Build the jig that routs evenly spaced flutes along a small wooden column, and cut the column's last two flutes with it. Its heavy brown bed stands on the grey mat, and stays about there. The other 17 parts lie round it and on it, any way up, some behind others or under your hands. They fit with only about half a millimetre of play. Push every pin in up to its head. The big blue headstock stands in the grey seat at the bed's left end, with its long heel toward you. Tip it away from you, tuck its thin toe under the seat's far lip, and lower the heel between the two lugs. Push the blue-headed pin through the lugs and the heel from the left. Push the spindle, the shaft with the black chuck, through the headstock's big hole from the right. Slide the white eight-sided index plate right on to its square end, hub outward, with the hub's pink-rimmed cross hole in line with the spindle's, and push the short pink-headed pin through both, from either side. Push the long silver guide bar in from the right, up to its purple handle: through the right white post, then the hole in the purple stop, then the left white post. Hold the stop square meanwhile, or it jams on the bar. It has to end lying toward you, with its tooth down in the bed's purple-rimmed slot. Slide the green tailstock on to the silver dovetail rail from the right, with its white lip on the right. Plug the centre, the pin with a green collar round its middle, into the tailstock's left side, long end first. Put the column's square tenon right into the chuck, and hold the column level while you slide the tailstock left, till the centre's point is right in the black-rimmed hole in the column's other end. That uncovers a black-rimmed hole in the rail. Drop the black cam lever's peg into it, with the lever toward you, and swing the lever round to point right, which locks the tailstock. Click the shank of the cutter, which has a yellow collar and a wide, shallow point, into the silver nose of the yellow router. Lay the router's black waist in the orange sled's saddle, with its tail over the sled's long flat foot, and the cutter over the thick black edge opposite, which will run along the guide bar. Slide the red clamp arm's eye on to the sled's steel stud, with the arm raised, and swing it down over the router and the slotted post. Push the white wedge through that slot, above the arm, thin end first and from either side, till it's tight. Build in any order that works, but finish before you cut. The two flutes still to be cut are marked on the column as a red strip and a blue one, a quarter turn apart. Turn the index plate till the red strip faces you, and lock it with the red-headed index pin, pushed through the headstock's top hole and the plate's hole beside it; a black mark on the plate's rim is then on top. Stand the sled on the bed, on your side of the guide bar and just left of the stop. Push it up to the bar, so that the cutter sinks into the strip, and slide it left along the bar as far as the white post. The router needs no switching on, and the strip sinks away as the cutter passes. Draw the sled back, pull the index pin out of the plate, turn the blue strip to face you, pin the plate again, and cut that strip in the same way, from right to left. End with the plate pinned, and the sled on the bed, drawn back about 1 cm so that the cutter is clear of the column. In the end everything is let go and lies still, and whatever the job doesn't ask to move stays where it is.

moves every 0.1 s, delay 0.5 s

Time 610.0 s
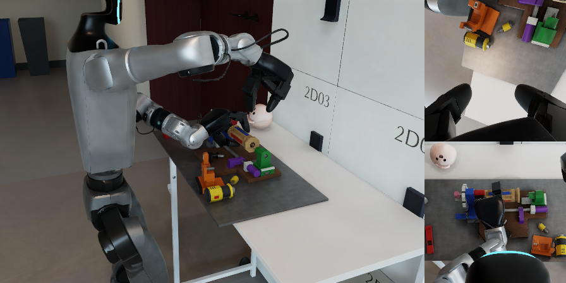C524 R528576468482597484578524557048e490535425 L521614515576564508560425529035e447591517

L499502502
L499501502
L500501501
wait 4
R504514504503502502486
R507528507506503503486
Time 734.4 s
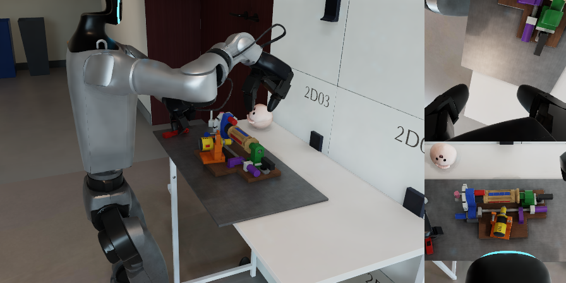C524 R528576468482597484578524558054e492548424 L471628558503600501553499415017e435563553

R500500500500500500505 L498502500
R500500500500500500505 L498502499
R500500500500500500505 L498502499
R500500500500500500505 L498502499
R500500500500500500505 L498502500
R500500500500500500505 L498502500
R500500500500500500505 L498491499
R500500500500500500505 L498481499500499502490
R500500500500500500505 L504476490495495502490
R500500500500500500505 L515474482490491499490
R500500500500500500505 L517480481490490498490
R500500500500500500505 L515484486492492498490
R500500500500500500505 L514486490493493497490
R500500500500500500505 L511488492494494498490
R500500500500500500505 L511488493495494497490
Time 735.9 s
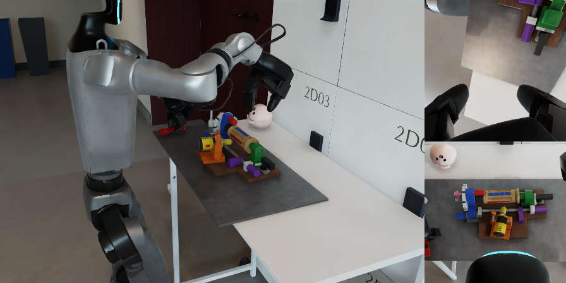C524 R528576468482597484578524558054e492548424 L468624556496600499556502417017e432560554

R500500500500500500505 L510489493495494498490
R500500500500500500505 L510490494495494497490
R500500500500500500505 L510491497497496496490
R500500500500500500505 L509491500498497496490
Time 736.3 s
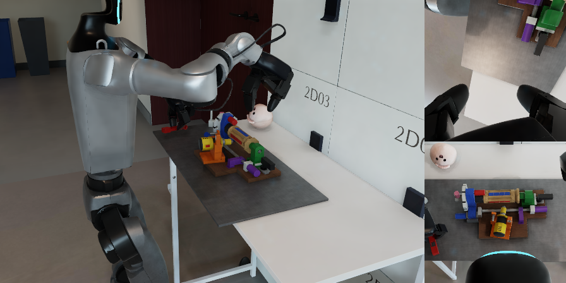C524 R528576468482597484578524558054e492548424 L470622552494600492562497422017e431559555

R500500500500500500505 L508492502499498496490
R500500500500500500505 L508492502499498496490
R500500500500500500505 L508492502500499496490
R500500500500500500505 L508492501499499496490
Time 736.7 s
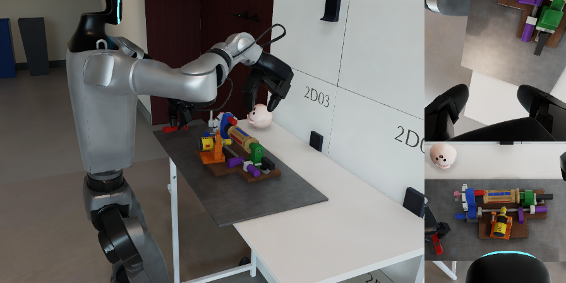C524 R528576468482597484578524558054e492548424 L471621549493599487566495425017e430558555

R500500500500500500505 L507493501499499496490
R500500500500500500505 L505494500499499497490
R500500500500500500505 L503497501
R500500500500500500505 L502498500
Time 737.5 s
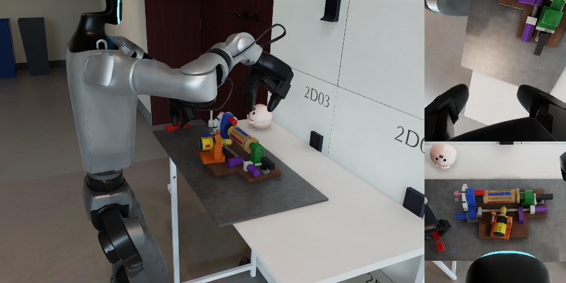C524 R528576468482597484578524558054e492548424 L473619550496599486568492427017e430558555

R500500500500500500505 L503497490495495502490
R500500500500500500505 L507493481490489504490
R500500500500500500505 L510490474486485505490
R500500500500500500505 L510490473485483506490
R500500500500500500505 L511489472484483506490
R500500500500500500505 L511489472484483505490
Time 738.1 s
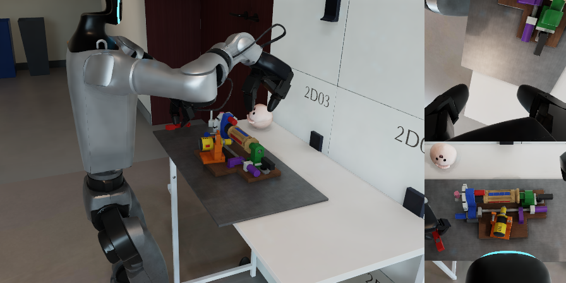C524 R528576468482597484578524558054e492548424 L473619549496599485568491427017e429557555

R500500500500500500505 L511489472485483505490
R500500500500500500505 L510490473485483506490
R500500500500500500505 L510490473485483506490
R500500500500500500505 L510490472484483506490
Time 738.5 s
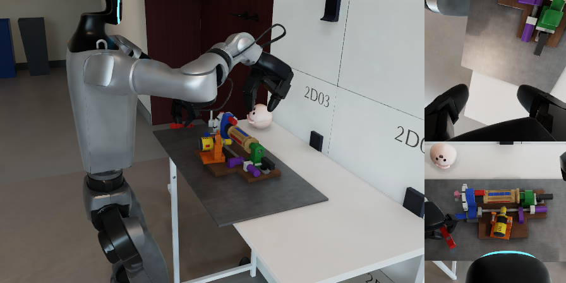C524 R528576468482597484578524558054e492548424 L477615540495595468581485443017e427557555

R500500500500500500505 L509490472485483506490
R500500500500500500505 L509490472485484506490
R500500500500500500505 L510490471485484506490
R500500500500500500505 L510490471484484506490
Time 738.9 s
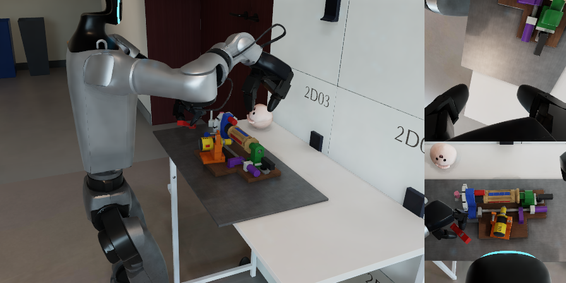C524 R528576468482597484578524558054e492548424 L481611531497588453590482461017e426556555

R500500500500500500505 L510490471485484506490
R500500500500500500505 L509490473486485505490
R500500500500500500505 L505493480491490503490
R500500500500500500505 L505493484492492502490
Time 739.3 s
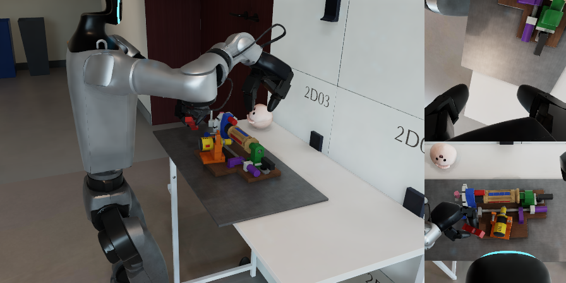C524 R528576468482597484578524558054e492548424 L485607521504577436598484486017e427557555

R500500500500500500505 L505494485493493502490
R500500500500500500505 L505494484492493502490
R500500500500500500505 L504495487494494501490
R500500500500500500505 L503495492497496500490
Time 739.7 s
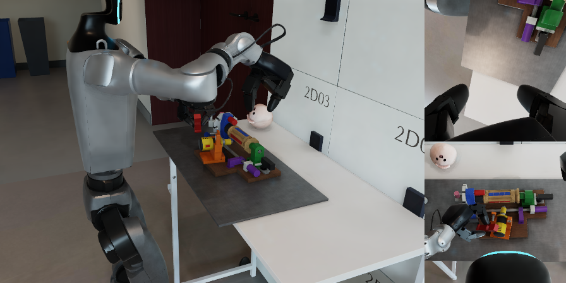C524 R528576468482597484578524558054e492548424 L489604512512566426599490507017e430560554

R500500500500500500505 L503500495
R500500500500500500505 L504503497499500500490
R500500500500500500505 L506504498
R500500500500500500505 L506505499499500499490
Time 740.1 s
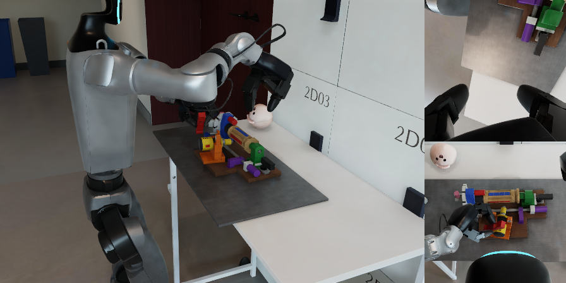C524 R528576468482597484578524558054e492548424 L490603508516561422599493515017e432562554

R500500500500500500505 L505504499
R500500500500500500505 L503503498
R500500500500500500505 L501501498
R500500500500500500505 L499500497
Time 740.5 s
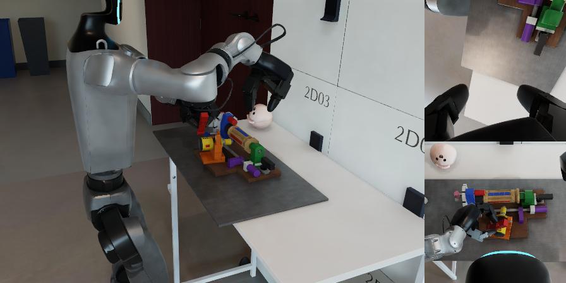C524 R528576468482597484578524558054e492548424 L492603507518559421598495519017e433563553

R500500500500500500505 L499500497
R500500500500500500505 L499500497
R500500500500500500505 L499500497
R500500500500500500505 L499499498
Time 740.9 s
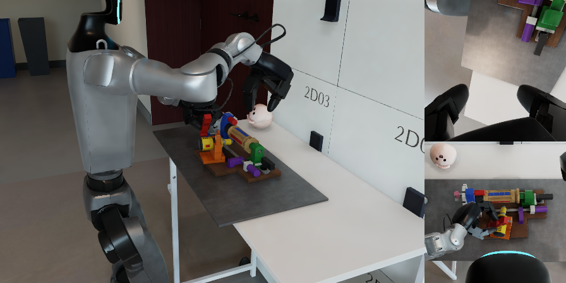C524 R528576468482597484578524558054e492548424 L494604507519558421598495520017e434565552

R500500500500500500505 L499499498
R500500500500500500505 L500499498
R500500500500500500505
R500500500500500500505
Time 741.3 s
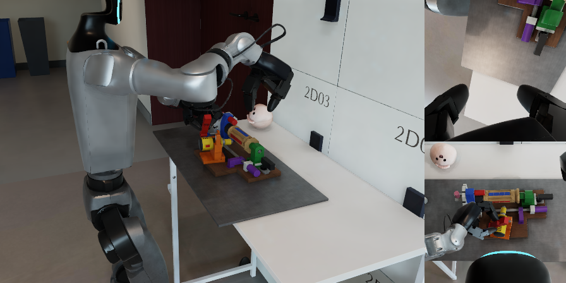C524 R528576468482597484578524558054e492548424 L494604507519559421598495520017e434565552

R500500500500500500505
R500500500500500500505
R496506504507502502500
R492511509514504505500
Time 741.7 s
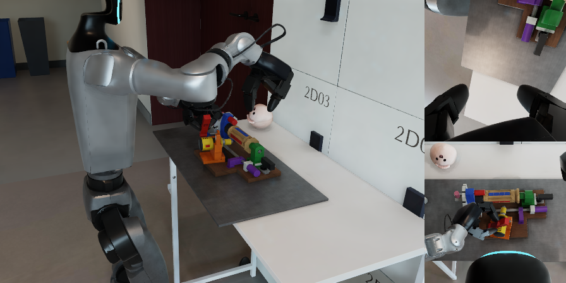C524 R528576468482597484578524558054e492548424 L493604507518558421598494519017e434565552

R489514513521506507500
R488513515522506507500
R488512515523507506496
R488511515522507506500
R489511515522507506500
R489511515522507505500
R489510514522507505500
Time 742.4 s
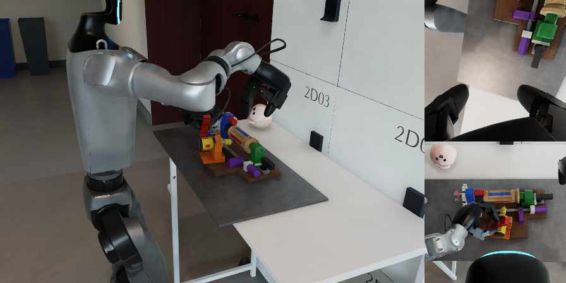C524 R526580470476597500580520556054e491553423 L493604507518558421598494519017e434565552

R489510514522507505500
R490509514522506505494
R490510514522506505494
R490510513522506505493
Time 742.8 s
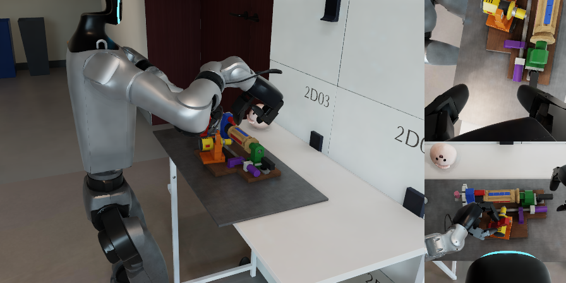C524 R522586475470592526584513553054e489562422 L493604507518558421598494519017e434565552

R489510514522506505495
R489510513522506504495
R488510514522505504500
R487511514522505504495
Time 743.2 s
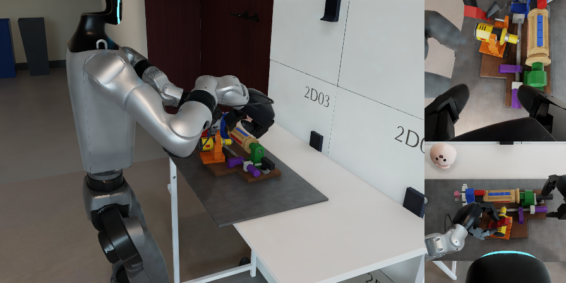C524 R518592480467579551588507547052e484574422 L493604507518558421598494519017e434565552

R488511514521505505495
R487512514521505505506
R486512515522505505500
R486511515521504505500
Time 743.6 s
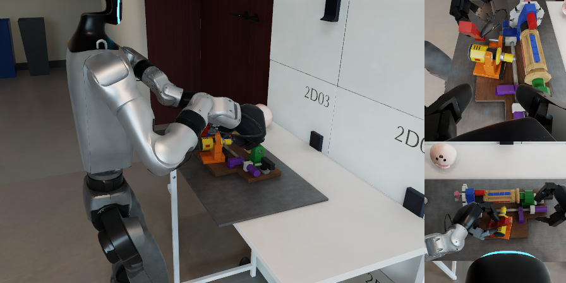C524 R514598485468558575592502538047e473586424 L493604507518558421598494519017e434565552

R487508514518503504500e479507506
R489506512515502503500
R489503509511500502500
R487502510510499503500
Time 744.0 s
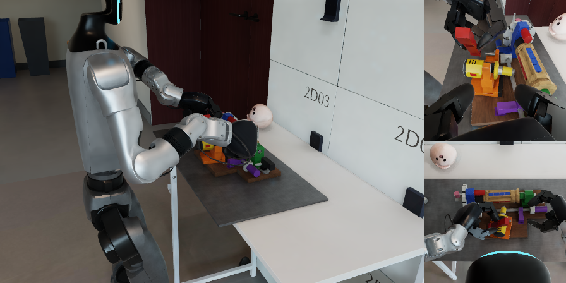C524 R511603489472537589595500530044e463593427 L493604507518558421598494519017e434565552

R488502509509499503500
R487503510510500503500
R488503510510500503500
R487503510511500503500
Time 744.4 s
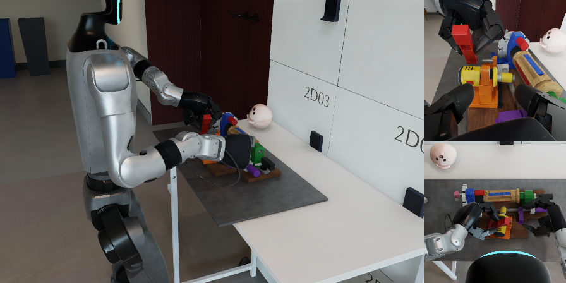C524 R510607491477521595597499524044e456596430 L493604507518558421598494519017e434565552

R488501510509499503500
R490499508506498502500
R491497506504498501500
R491497506504498501500
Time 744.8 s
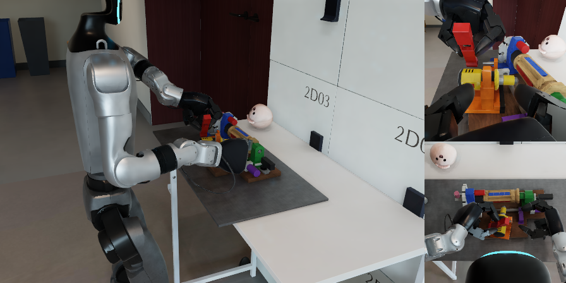C524 R509608492479514597598499521044e454596431 L493604507518558421598494519017e434565552

R491496506504498501500
R491496506503497501500
R493497505502497501500
R496497503
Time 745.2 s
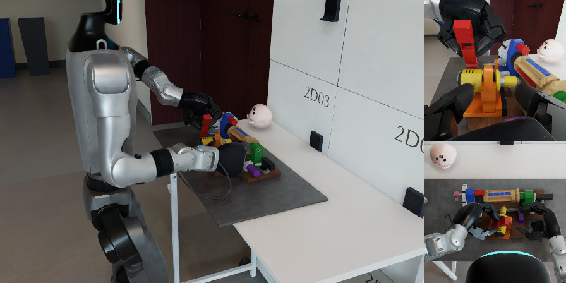C524 R508610493481508598598499520044e452597433 L493604507518558421598494519017e434565552

R498499501
hold
hold
hold
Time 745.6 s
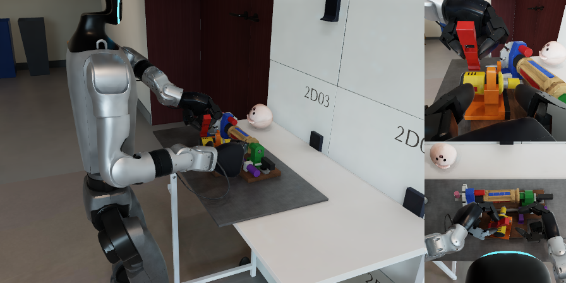C524 R506609494479505598598499521044e452597433 L493604507518558421598494519017e434565552

hold
Re508496489
Re518492479
Re526487473
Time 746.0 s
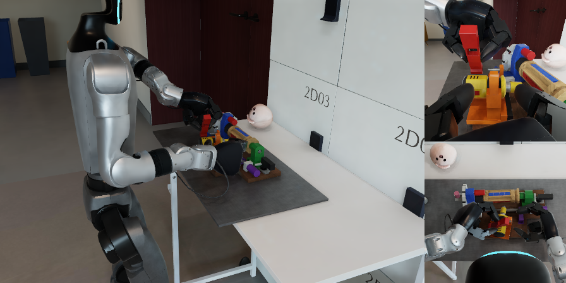C524 R506609495478505597598500522044e452597432 L493604507518558421598494519017e434565552

R499500502e529484476
R499502500e527484480
R500503498
R502503496
R505502495499503500500
R505502495
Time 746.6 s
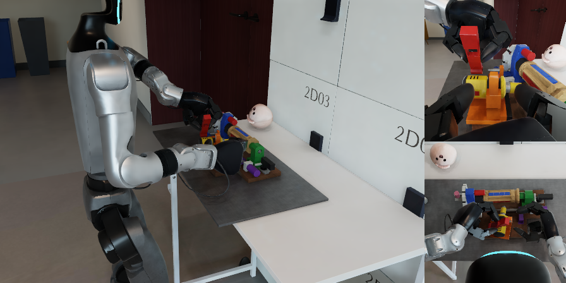C524 R506608495477505597597498523044e457595427 L493604507518558421598494519017e434565552

R504501497
R502500498
hold
R499501505
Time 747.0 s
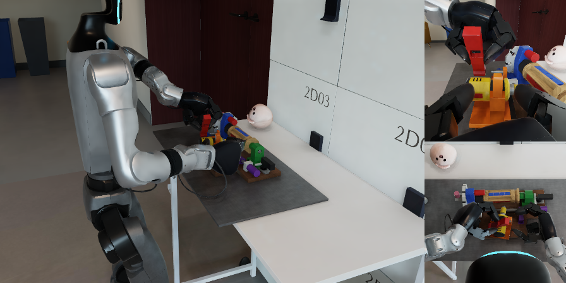C524 R505609496477504597597500523044e462592424 L493604507518558421598494519017e434565552

R498502509
R497503509
R497504507
R497503507
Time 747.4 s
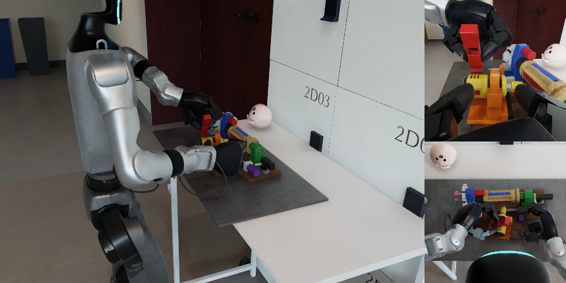C524 R505609495479504598598500521044e463591423 L493604507518558421598494519017e434565552

R497502507
R497502507
R497502507
R497502506
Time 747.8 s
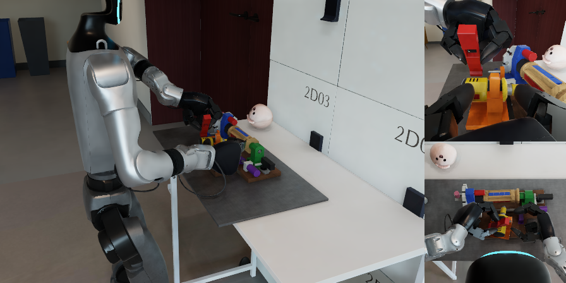C524 R505609497479503598598500521044e463592425 L493604507518558421598494519017e434565552

R498502504498500499490
R499502502
R499501501499500499483
R499500501499499499487
